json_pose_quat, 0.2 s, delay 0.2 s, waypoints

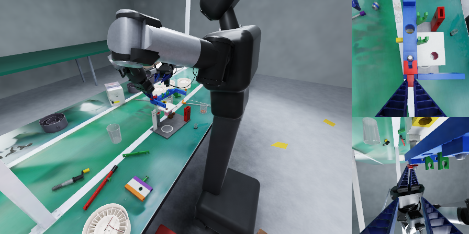R 376 36 292, -19 94 -30, -98 -18 6, 41. L 353 148 238, -7 -49 -87, -99 13 0, 12. Camera -163 769 644, 41 -72 -56, -87 -50 0
{"right": {"position": [0.376, 0.036, 0.292], "rotation": [0.361, -0.608, 0.529, 0.469], "gripper": 0.041}, "left": {"position": [0.353, 0.148, 0.238], "rotation": [0.196, 0.637, -0.727, 0.169], "gripper": 0.012}}

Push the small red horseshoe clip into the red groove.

{"right": {"position": [0.377, 0.036, 0.292], "rotation": [0.357, -0.607, 0.532, 0.470], "gripper": 0.042}, "left": {"position": [0.351, 0.137, 0.239], "rotation": [0.192, 0.640, -0.725, 0.169], "gripper": 0.000}}
